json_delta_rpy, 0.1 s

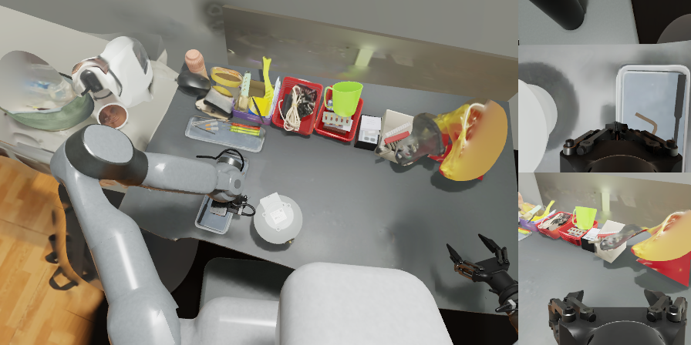R 296 -454 197, 76 31 -57, 37 -93 -1, 89. L 371 152 14, -2 -6 -100, 19 98 -6, 3. Camera 59 58 1311, 32 2 -95, 9 -100 1

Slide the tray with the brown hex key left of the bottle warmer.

{"left": {"position": {"x": -0.4, "y": -0.1, "z": 0.1}, "grip": 0.00}}
